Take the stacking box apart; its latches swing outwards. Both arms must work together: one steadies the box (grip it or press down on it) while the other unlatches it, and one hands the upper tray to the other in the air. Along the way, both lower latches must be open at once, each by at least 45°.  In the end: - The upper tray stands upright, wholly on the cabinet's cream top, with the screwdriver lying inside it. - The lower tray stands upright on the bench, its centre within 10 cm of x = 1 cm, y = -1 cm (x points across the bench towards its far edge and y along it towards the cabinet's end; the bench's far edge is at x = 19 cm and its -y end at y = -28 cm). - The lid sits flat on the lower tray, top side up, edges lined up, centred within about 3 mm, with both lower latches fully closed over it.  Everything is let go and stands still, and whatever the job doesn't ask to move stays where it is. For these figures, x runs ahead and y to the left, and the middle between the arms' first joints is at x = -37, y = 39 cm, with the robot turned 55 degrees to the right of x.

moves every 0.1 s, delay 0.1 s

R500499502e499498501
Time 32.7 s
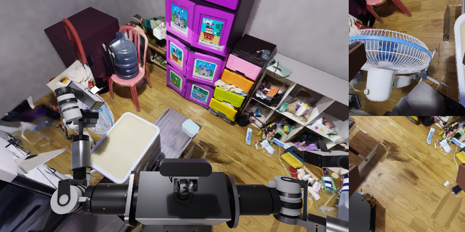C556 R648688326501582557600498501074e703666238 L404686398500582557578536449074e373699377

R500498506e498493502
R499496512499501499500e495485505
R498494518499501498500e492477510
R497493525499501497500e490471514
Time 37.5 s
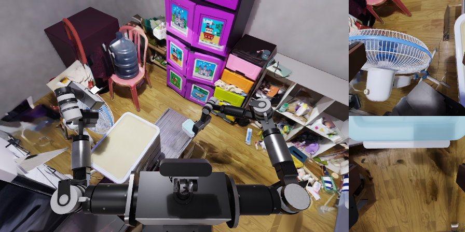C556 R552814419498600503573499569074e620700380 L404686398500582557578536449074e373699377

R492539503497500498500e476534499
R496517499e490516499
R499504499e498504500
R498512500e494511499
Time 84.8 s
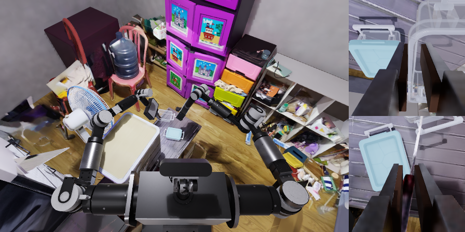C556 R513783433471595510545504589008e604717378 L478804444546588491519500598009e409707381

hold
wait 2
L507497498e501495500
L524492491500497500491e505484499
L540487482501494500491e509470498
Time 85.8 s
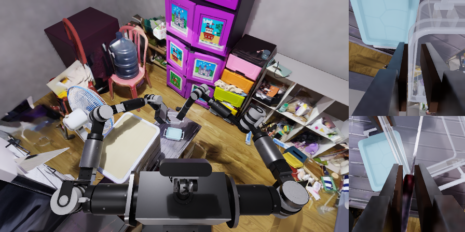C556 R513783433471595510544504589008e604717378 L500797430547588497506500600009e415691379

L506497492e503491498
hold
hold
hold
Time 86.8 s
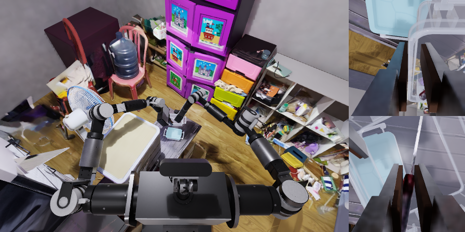C556 R510797435471595509545505589008e598723376 L502796428547588497505500600009e416687378

hold
hold
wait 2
R500500500500500499514
R500499500500500499508
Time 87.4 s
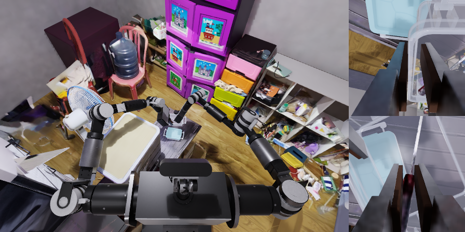C556 R510797435472595509545505589016e597723376 L502796428547588497505500600009e416687378

hold
hold
hold
hold
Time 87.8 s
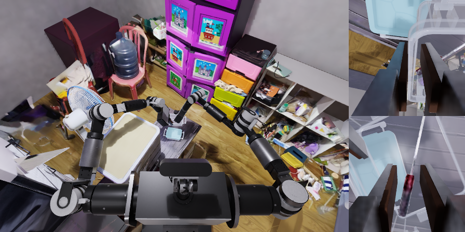C556 R510797435472595509545505589017e598721376 L502796428547588497505500600009e416687378

R503486499e507495503
R508462495e518484507
R509457494e521481507
R506478498e512490504
R502496500
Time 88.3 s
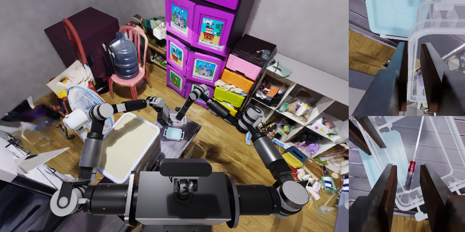C556 R513784433472595509545505589017e602717378 L502796428547588497505500600009e416687378

hold
hold
hold
R500500500500500500519
R500499500500500500519
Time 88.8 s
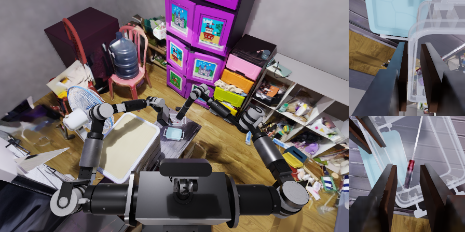C556 R513784433472596509545505589029e602717378 L502796428547588497505500600009e416687378

R500499500500500500507
hold
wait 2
R499501499500499502500e505503501
R498504497500494507500e515510501
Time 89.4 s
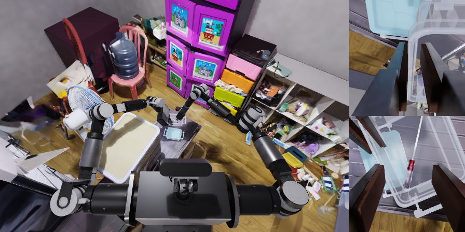C556 R512783433471595509545505589036e605719378 L502796428547588497505500600009e416687378

R498507495500489512500e527519502
R500507494500487517500e537526500
R503505492502486521500e547531498
R508502491504487522500e552534493
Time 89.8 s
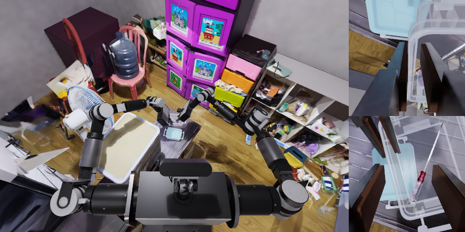C556 R511785430446584503524512596036e619728377 L502796428547588497505500600009e416687378

R514498491506488523500e554534489
R518495493507491522500e553532485
R522494495508494519500e548528483
R522493496508497516500e542522483
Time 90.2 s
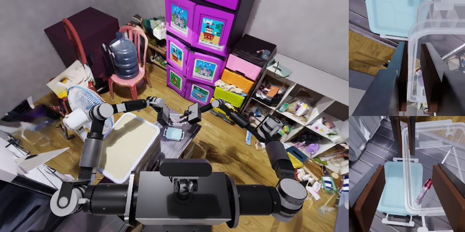C556 R517782427422562502506505600036e639740373 L502796428547588497505500600009e416687378

R519495497506499511500e532516486
R512498498503499506500e518509491
R504500499e506504497
R501500500
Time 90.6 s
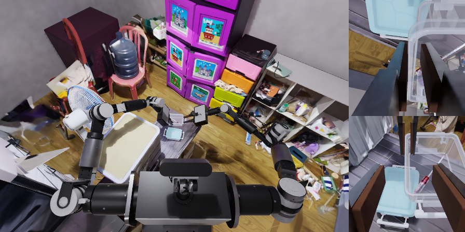C556 R523781426415553504504500600036e648745368 L502796428547588497505500600009e416687378

hold
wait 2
R486514502e486508500
R459541503e459522500
R453546499e453524499
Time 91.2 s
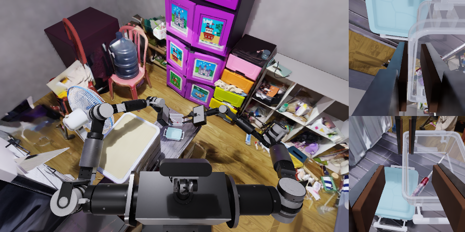C556 R515789428415553504505499600036e644748368 L502796428547588497505500600009e416687378

R475523496e476512498
R494505498
hold
hold
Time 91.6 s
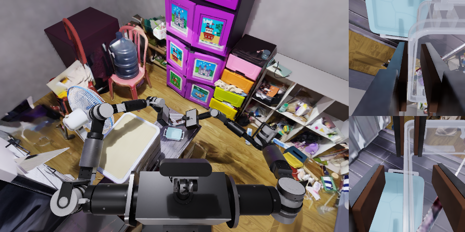C556 R509795427415553504504500600036e635752368 L502796428547588497505500600009e416687378

hold
R500500500500501500464
R500500500500501500464
R500500500500500500486
R500500500500500500492
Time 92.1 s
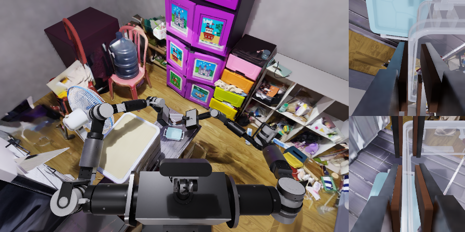C556 R509795427415553504505500600009e635753368 L502796428547588497505501600009e416687378

R500500500500500500492
R500500500500500500492
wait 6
L499496500500500500519
L498492500500500500519
L497490500500500500510
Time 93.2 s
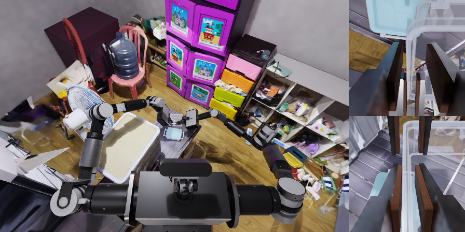C556 R509795427415553504505500600009e635753368 L501795428547588497505500600027e415686378

L497489500e485501502
L498489500e483504503
L498491499
L499495499
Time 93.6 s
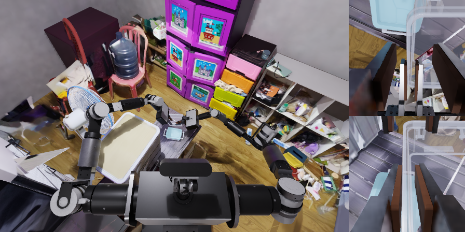C556 R509795427415553504505500600009e635753368 L500790428547588497505500600027e411686378

hold
hold
hold
L486499507e491500501
L449498524e466504502
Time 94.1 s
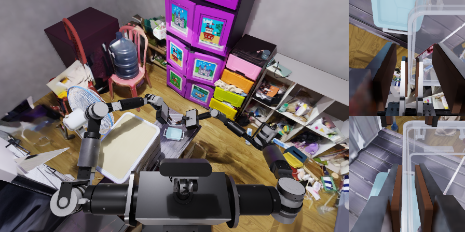C556 R509795427415553504505500600009e635753368 L498790429547588497505500600027e405686378

L408498538e440509502
L385501538e427513498
L390504527e432513493
L425504514e454509493
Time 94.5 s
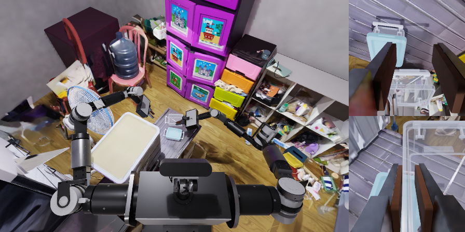C556 R509795427415553504505500600009e635753368 L455790443547588497505500600027e387689378

L470502504e481504496
L495500500
L500500500
hold
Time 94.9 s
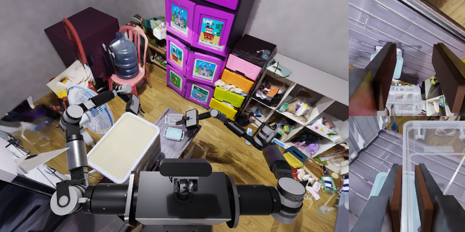C556 R509795427415553504505500600009e635752368 L447790444547588497505500600027e378691377

hold
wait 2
R496491500500498500492e496495503
R485467499499494501492e485479512
R472435496499489501492e471458521
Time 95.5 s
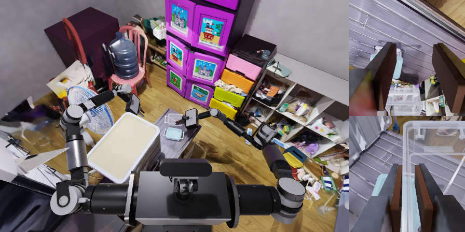C556 R506789427415553500501501600009e630746371 L447790444547588497505500600027e378691377

R464408489499484501492e460439525
R461390478500480501492e452425522
R463384465501478501492e450419514
R469387456502478500492e451419505
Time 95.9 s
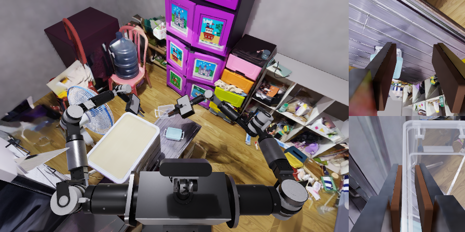C556 R491745417418551475472503596009e614721378 L447790444547588497505500600027e378691377

R477401453503481500492e457428496
R484424458503485500492e467444492
R491456473502490499492e478466493
R496483490501496499492e489486496
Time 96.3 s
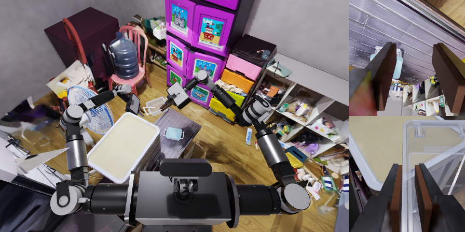C556 R484713400426553458451500587009e600698377 L447790444547588497505500600027e378691377

R499497498
hold
hold
hold
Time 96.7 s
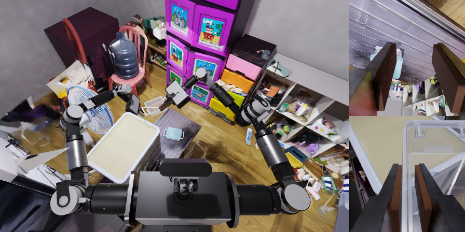C556 R484713400427553458450500587009e597696377 L447790444547588497505500600027e378691377

R489510492e496507500
R462533471499501498492e484523498
R437552444499500497492e471538494
R428552425e465545489
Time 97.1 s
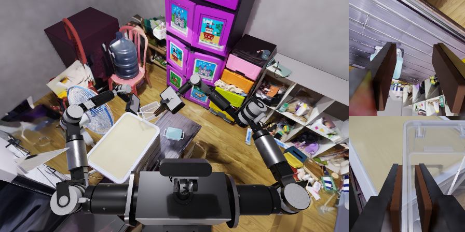C556 R469725388427555459451501587009e593703375 L447790444547588497505500600027e378691377

R436537424500499502492e468541487
R459518445500499504492e480527491
R485506476e492511496
R498501495
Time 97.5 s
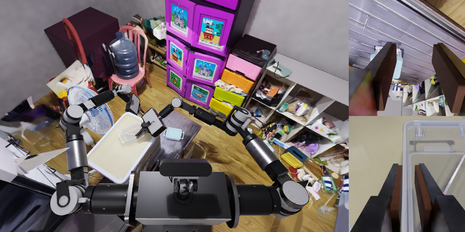C556 R450735366426553458451500587009e583715372 L447790444547588497505500600027e378691377

hold
hold
hold
hold
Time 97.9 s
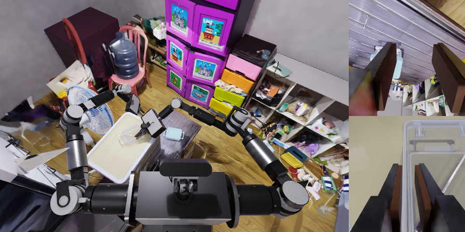C556 R450735366426553458451500587009e583716372 L447790444547588497505500600027e378691377

R501496501500500500514
R502491501500500500514
R502489501500500500507
R501489502
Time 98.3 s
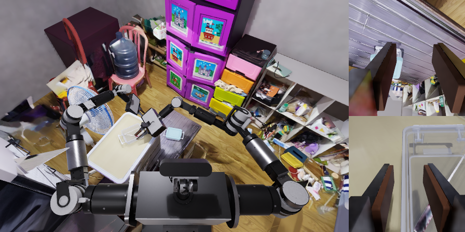C556 R451732366426553458450500587022e583714372 L447790444547588497505500600027e378691377

R501489502
R502489501
R501493501
R500498500
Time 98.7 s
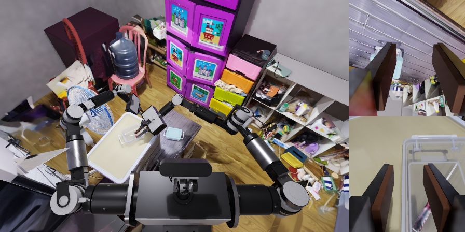C556 R452728367426553458451500587022e584712373 L447790444547588497505500600027e378691377

hold
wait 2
R521494517e514500506
R569480550e546500516
R605470570e570501520
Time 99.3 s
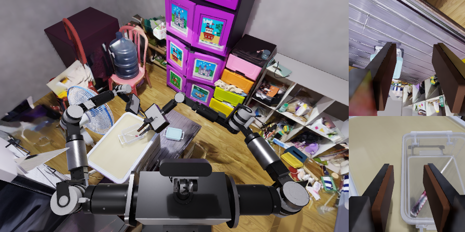C556 R465724375427553457450500586022e591712375 L447790444547588497505500600027e378691377

R590474556e558500514
R540488524e526499505
R507498505
hold
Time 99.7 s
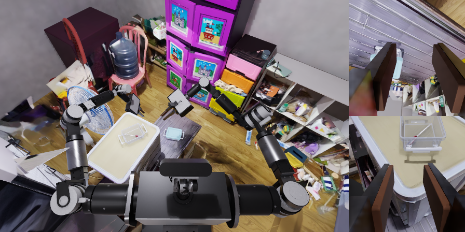C556 R488718389426553458451500587022e608712379 L447790444547588497505500600027e378691377

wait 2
R502511505500502497500e503501500
R507542518500510490500e511506501
R517579533500518482500e523513501
R531608542501524477500e531518501
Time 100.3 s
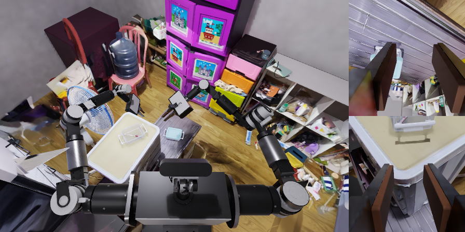C556 R491736397429564469464506593022e613715379 L447790444547588497505500600027e378691377

R547624544503527476500e538521499
R562628540505526476500e541522497
R569620531505523478500e538520495
R567602520505519483500e534517495
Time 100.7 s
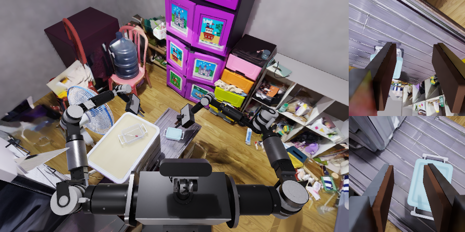C556 R515789414449586498506505600022e627723378 L447790444547588497505500600027e378691377

R556577511504513488500e528513495
R536545504502507493500e517508496
R514516500501503497500e507503498
R503503500
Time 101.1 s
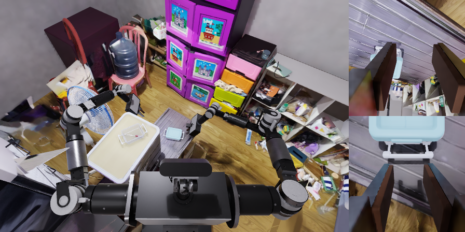C556 R530810417460591508519500598022e635727377 L447790444547588497505500600027e378691377

hold
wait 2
L505506498500500502500e508499502
L516523492498501506500e529501507
L529542485496503512500e556506510
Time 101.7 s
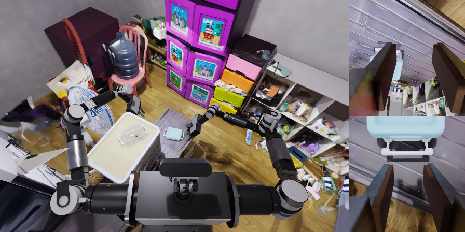C556 R531810417460591508519500598022e636727377 L450795443544590496505502600027e387692378

L538555479497504516500e577510509
L542559476499506519500e590513503
L541556476502507520500e595517494
L539549479505507518500e591518485
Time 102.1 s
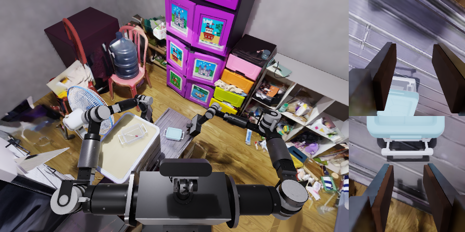C556 R531810417460591508519500598022e636727377 L467819434518598493512505599027e418697378

L534537483506507515500e580518479
L528525487505506511500e561515479
L519513492504504507500e536510485
L508505497502501503500e514504494
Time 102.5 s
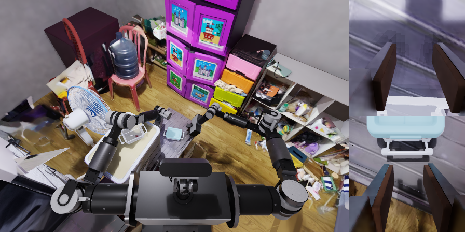C556 R531810417460591508519500598022e636727377 L478830428500600500519500598027e444702372

hold
hold
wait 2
R499513501499500499500e493507500
R497542502498500495500e477519498
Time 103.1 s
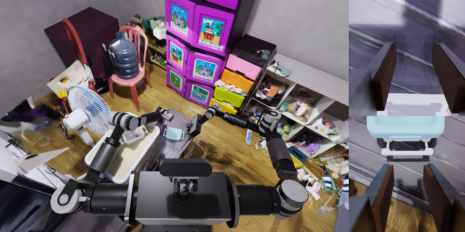C556 R531812418461592508519500598022e633729377 L479830428500600500519500598027e446703371

R497562500498500491500e465527496
R497551497499500493500e471522496
R498522497e487510498
R499504498
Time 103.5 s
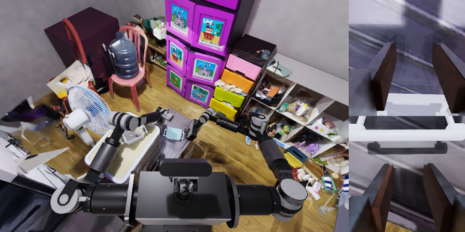C556 R530831418469595506519500598022e625736376 L479830428500600500519500598027e446703371

hold
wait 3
R498499501 L502499500
R496497501 L505498499
R495496501 L506497498
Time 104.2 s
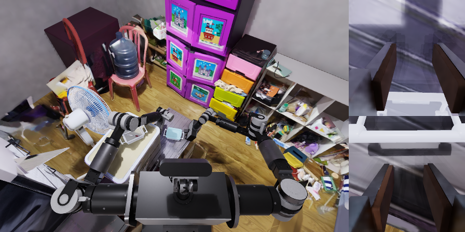C556 R529831418469595506519500598022e624736376 L480830428500600500519500598027e446703371

R496496501 L506497498e490501504
R497495501 L505496499e486502506
R498494501 L504496499
R498493501 L503495499
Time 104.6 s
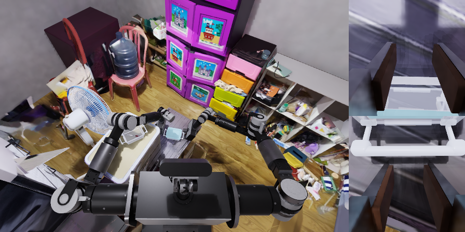C556 R528829418469595506519500598022e623735376 L482828427500600500519500598027e443703372

R498493501 L502493500
R497494501 L503493500e487499505
R497495501 L503494500e484501506
R496495501 L504495499
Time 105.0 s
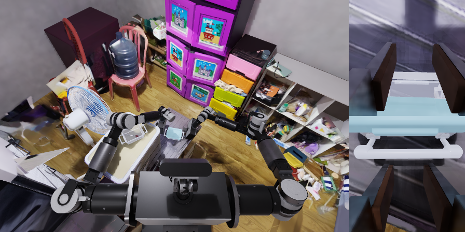C556 R527826418469595506519500598022e622733376 L483826427500600500519500598027e442702373

R496495501 L504494499
R496496500 L503496499
R497498500 L503498500e492504503
R498499501 L503498500e490505504
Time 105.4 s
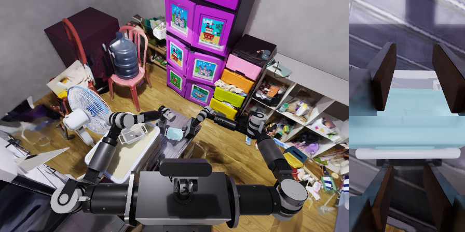C556 R525825418469595506519500598022e621733377 L484824427500600500519500598027e440702374

R498499501 L502499499
R498498500 L502499499
R498498500 L502499499
R498499500 L503499499
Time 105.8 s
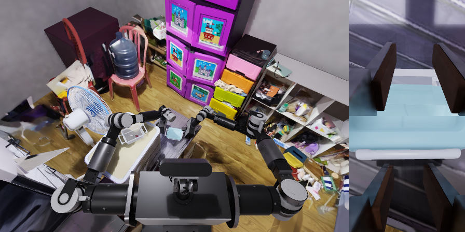C556 R525825419470595506519500598022e620733377 L485824427500600500519500598027e438703375

R497499501 L503499500e495505502
R496499501 L503500499e493506502
R496499500 L503501498
R497498500 L504500498
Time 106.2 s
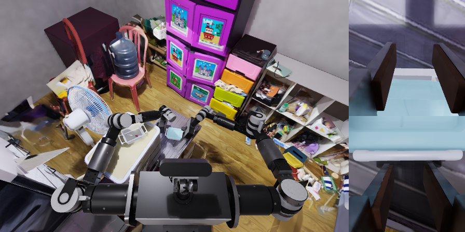C556 R524825419470595506519500598022e619732377 L485823427499600501519500598027e437704375

R497498500 L504500498
R497499500 L503500499
R497499500 L503501499
R498499500 L503501498
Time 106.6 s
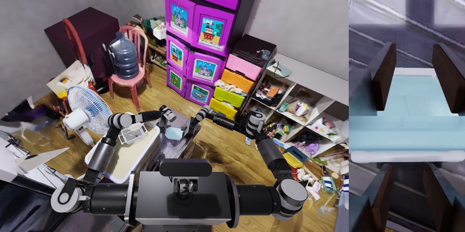C556 R523824419469595506519500598022e619732377 L486823427500600500519500598027e437704375

hold
hold
hold
hold
L473481517e484485505
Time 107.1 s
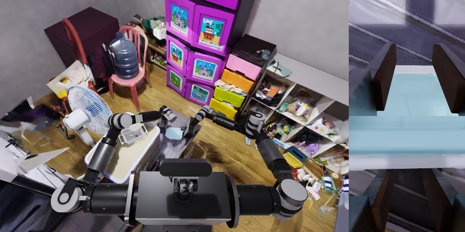C556 R523824419469595506519500598022e619732377 L486823426500600500519500598027e432700376

L415437546500499502500e447452512
L379402556501499501500e421428508
L428437531e450454502
L459461514501499498500e470473497
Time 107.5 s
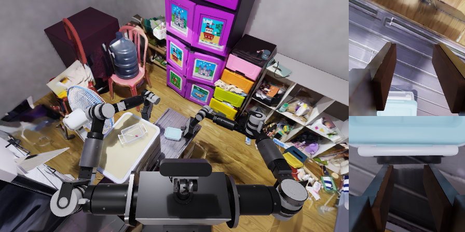C556 R523824419469595506519500598022e619732377 L452796443499600500519500598027e416685378

L477479506e484486498
L492492504
hold
hold
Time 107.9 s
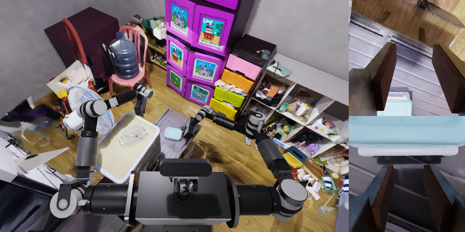C556 R523824419469595506519500598022e620731377 L446791444500600500519500598027e410679377

hold
R504489500e505493502
R512470498e516480505
R514467498e519478505
R507484500e509489502
R502497501
